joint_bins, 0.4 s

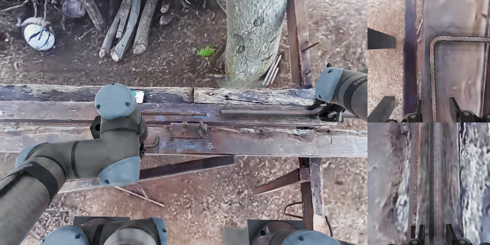R joints -104 -103 -125 -47 107 -105, 410 -404 30, -1 31 -95, 100 1 -1, 30. L joints -84 -79 -150 -40 90 -88, 295 150 28, 3 0 -100, 100 8 3, 36. Camera 72 6 758, 38 2 -93, 2 -100 -1

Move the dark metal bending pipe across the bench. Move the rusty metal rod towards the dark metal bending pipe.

128 135 132 117 128 128 88 128 137 136 111 128 128 102
